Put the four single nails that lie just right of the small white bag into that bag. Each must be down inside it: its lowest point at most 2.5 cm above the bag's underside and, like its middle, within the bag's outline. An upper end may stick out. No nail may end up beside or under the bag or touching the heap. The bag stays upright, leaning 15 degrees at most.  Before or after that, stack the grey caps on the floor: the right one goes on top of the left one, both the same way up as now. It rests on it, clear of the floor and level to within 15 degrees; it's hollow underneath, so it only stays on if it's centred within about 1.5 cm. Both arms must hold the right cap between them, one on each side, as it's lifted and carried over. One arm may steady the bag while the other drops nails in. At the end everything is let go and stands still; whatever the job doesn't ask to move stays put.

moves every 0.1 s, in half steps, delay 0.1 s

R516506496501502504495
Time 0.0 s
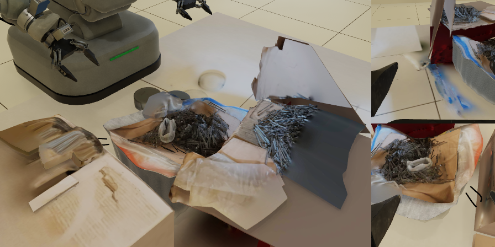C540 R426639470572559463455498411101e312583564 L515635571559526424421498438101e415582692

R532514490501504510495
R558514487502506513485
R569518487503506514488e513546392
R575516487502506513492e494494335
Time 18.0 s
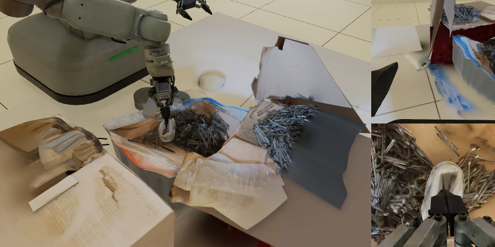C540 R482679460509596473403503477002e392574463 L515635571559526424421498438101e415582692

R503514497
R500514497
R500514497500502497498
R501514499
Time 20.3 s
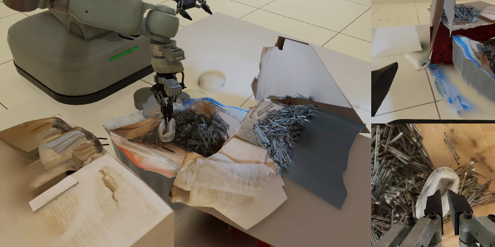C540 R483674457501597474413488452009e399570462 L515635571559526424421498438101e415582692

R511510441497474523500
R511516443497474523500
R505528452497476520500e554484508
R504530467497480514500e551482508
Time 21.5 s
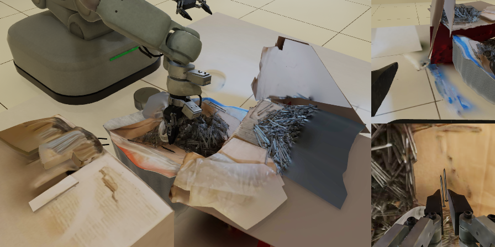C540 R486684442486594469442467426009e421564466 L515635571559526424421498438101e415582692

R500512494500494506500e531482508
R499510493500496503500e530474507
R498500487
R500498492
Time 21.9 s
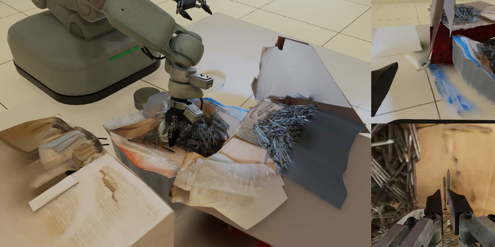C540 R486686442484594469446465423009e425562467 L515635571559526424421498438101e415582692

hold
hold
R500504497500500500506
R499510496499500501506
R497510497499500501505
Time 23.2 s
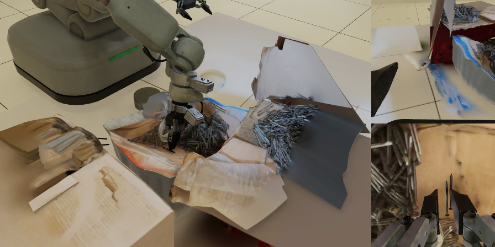C540 R486689441484594469446465423012e430559469 L515635571559526424421498438101e415582692

R490506493499500501491
R491504497
R491504497
R491504497
R491504497
R491504497
R491504497
R491504497
R491504497
R491504497
R491504497
R491504497
R493490499500504500498
R496478499500508497498
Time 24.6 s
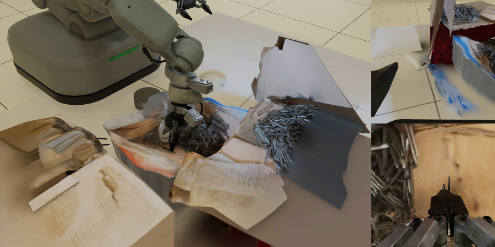C540 R486689441484593468446465424003e430557469 L515635571559526424421498438101e415582692

R499456493501518487498
R501440490501526479498
R499436499500530477498
R499440518503530477498
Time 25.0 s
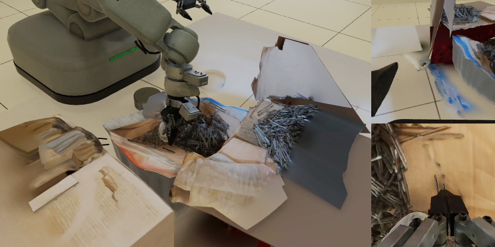C540 R485681439489595470432471433003e423553465 L515635571559526424421498438101e415582692

R495460545503530477498e425502477
R491476555503530477498e421524478
R488496578505530477498
R488498575504530479498
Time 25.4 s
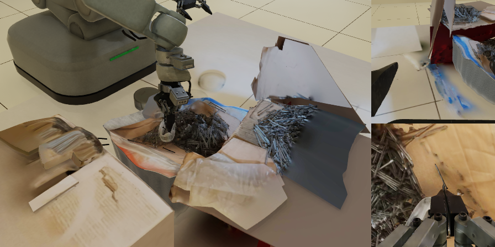C540 R484674446499596472414484451003e410552461 L515635571559526424421498438101e415582692

R489508568504528479498e443544495
R489516557503524480498e443556498
R488518544504518487498
R495520523503510491498
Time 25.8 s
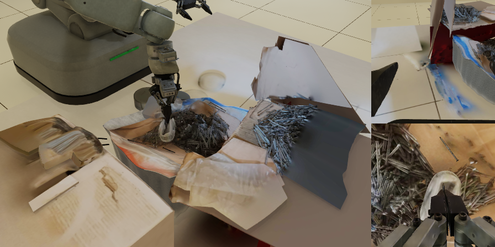C540 R483675458507596473405498468003e400559460 L515635571559526424421498438101e415582692

R500522503501508493498
R497526497501508496498e483540506
R497520494500506497498e483542506
R496518496501506499498
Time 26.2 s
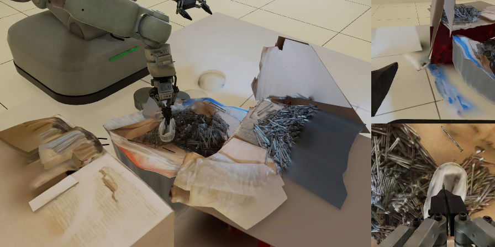C540 R483679460510596473404503473002e397564461 L515635571559526424421498438101e415582692

R497514497500506497498
R500512494
R499514499500504497498
R499514496e489526506
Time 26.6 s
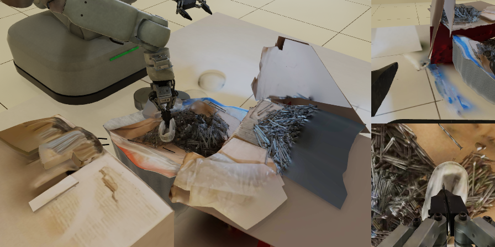C540 R483682459511596473403505476002e396568461 L515635571559526424421498438101e415582692

R499510499e489526506
R496506499
R499500496
R497500494
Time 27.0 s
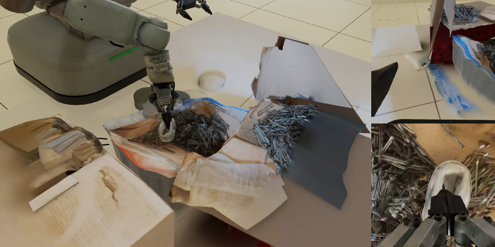C540 R483684459512596473403506477002e395571462 L515635571559526424421498438101e415582692

R496500496
R497500497
hold
hold
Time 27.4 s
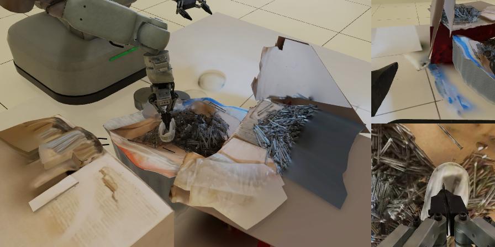C540 R483684459512596473403505477002e395571462 L515635571559526424421498438101e415582692

hold
R500500500500500500514
R500500500500500500508
R500500500500500500505
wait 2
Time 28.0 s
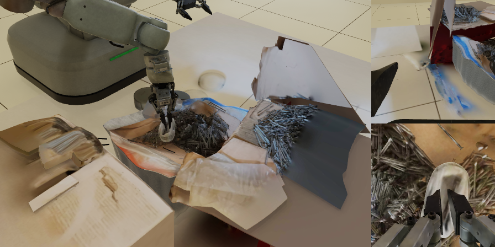C540 R483684459512596473403505477010e395571462 L515635571559526424421498438101e415582692

hold
R499492501500496503500
R497482503500490506500
R500462503499482513500
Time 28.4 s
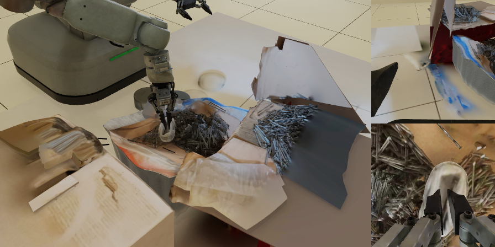C540 R482683459511596473403504475010e395570462 L515635571559526424421498438101e415582692

R499452504499476518500
R510456490499472518500e523484497
R510466473499472518500e525490500
R511484455497474520500
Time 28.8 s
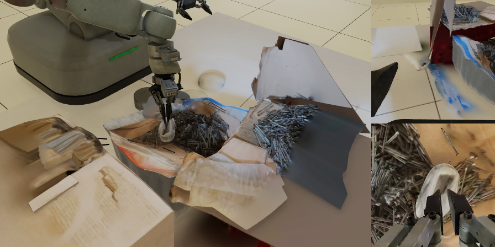C540 R482675458503597474410491458010e399566461 L515635571559526424421498438101e415582692

R514494446497474520500
R509510445497474520500
R507518445497474520500
R507528462499476518500
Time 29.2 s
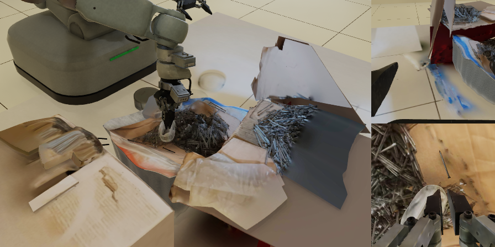C540 R483675448494596472422478441010e406565462 L515635571559526424421498438101e415582692

R507530473499480516500
R504530482499484513500
R500518492499492507500e531484505
R500514494500494506500e530478504
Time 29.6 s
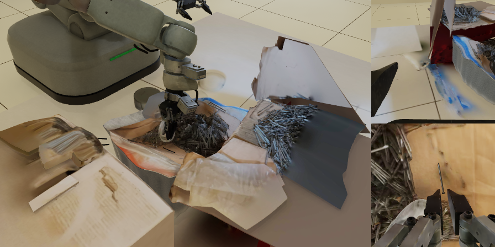C540 R484680444488595471433470431010e414566464 L515635571559526424421498438101e415582692

R504510490499490507500
R501514493499490507500
R501514496499492504500
R501516499499494504500e530482507
